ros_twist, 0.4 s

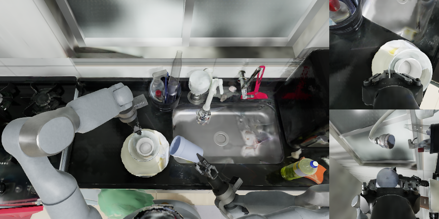R 289 -119 232, 62 60 50, 33 38 -87, 66. L 414 113 107, -11 -16 -98, -89 -43 17, 5. Camera 69 -18 1132, 42 2 -91, 1 -100 -1

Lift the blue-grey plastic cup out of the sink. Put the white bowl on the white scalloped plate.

right_twist: {linear: {x: 0.000, y: 0.000, z: 0.000}, angular: {x: 0.00, y: 0.00, z: 0.00}}
right_gripper: {position: 0.025}
left_twist: {linear: {x: -0.001, y: 0.001, z: -0.047}, angular: {x: -0.02, y: 0.05, z: 0.00}}
left_gripper: {position: 0.000}
